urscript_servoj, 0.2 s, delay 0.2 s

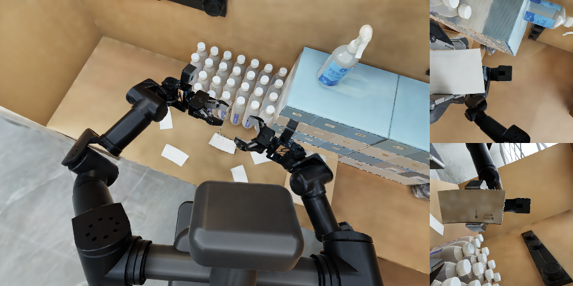R joints 12 -26 12 -125 -41 25 31, 384 -24 251, 45 89 2, 83 -42 -36, 107. L joints -43 38 -51 -87 57 22 -76, 406 28 280, -36 -93 -2, -87 33 36, 60. Camera 111 37 962, 28 2 -96, 8 -100 0
servoj([0.2015, -0.4487, 0.2167, -2.1773, -0.7120, 0.4408, 0.5482]) # right
rq_move(0) # right
servoj([-0.7430, 0.6715, -0.8831, -1.5102, 0.9947, 0.3903, -1.3278]) # left
rq_move(111) # left

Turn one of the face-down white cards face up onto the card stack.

servoj([0.0573, -0.5053, 0.3879, -2.0615, -0.7699, 0.3685, 0.5500]) # right
rq_move(125) # left
